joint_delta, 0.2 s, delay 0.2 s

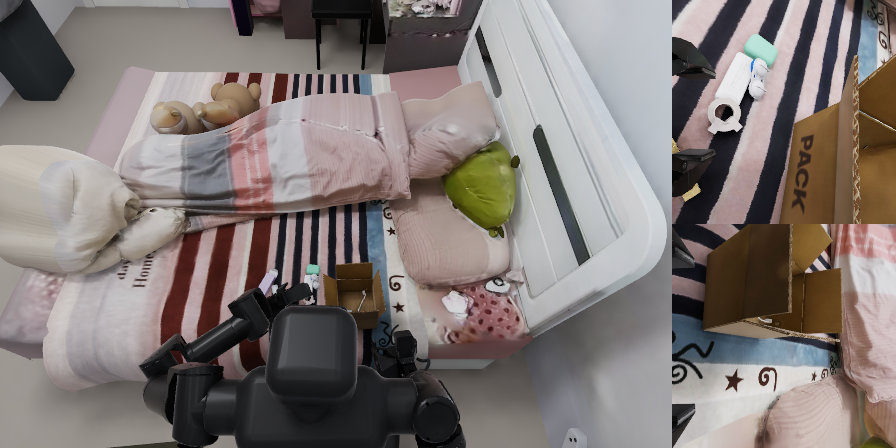R joints 60 -18 -1 -142 -15 24 -4, 265 -221 135, 82 15 -55, 17 -99 -2, 105. L joints -16 41 -52 -116 7 54 -19, 417 80 68, 43 -44 -79, -88 -38 -27, 66. Camera -108 -39 1360, 55 -1 -83, 0 -100 1

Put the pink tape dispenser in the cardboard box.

L474441472616485446494500
